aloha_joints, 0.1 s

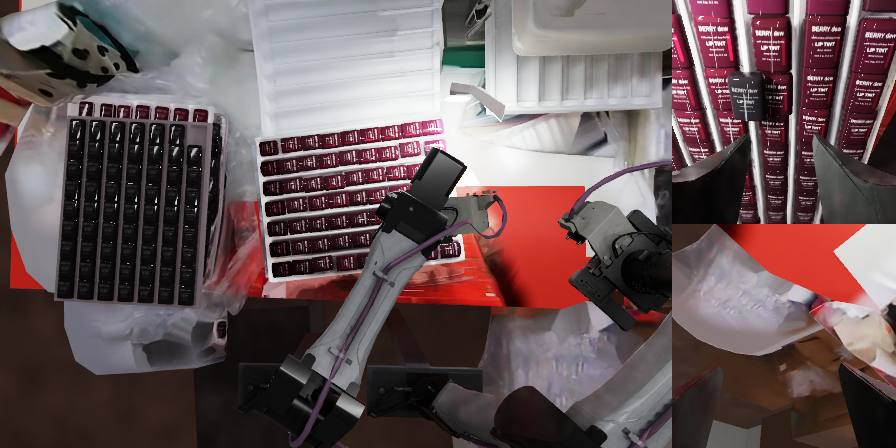R joints -43 109 110 -91 0 -90, 228 -395 281, -2 1 -100, 73 -68 -2, 87. L joints -32 113 90 -57 9 51, 333 -77 170, 6 -23 -97, -99 -12 -3, 45. Camera 295 -2 939, 4 6 -100, 0 -100 -6
[-0.556, 1.966, 1.566, -0.991, 0.164, 0.887, 0.52, -0.752, 1.908, 1.917, -1.596, 0.003, -1.575, 1.00]

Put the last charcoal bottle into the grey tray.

[-0.542, 2.039, 1.687, -1.019, 0.184, 0.898, 0.52, -0.752, 1.908, 1.917, -1.596, 0.003, -1.575, 1.00]
